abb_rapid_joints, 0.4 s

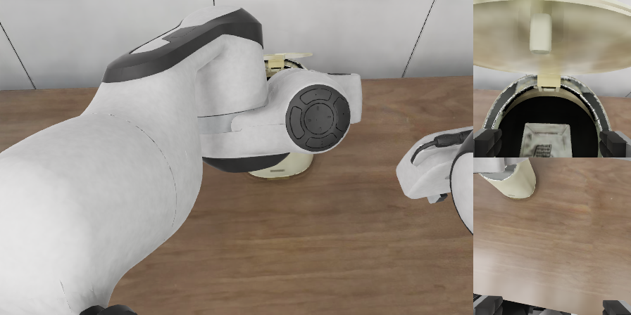R joints 1 -42 0 -147 0 105 44, 331 -249 308, 1 0 -100, 3 -100 0, 78. L joints -10 19 -21 -115 72 158 -40, 586 -97 168, 66 -7 -75, -9 -100 1, 77. Camera 112 54 838, 49 -8 -87, -17 -99 0
T_ROB_R: MoveAbsJ [0.7,-42.2,-0.2,-146.7,-0.3,105.1,43.9], vmax, fine, tool0;
T_ROB_R: g_MoveTo 78.0;
T_ROB_L: MoveAbsJ [-9.8,19.0,-21.1,-114.6,71.8,157.9,-40.0], vmax, fine, tool0;
T_ROB_L: g_MoveTo 77.3;

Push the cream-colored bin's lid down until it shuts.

T_ROB_L: MoveAbsJ [-2.8,5.2,-30.0,-118.0,35.1,148.6,-8.2], vmax, fine, tool0;
T_ROB_L: g_MoveTo 77.5;
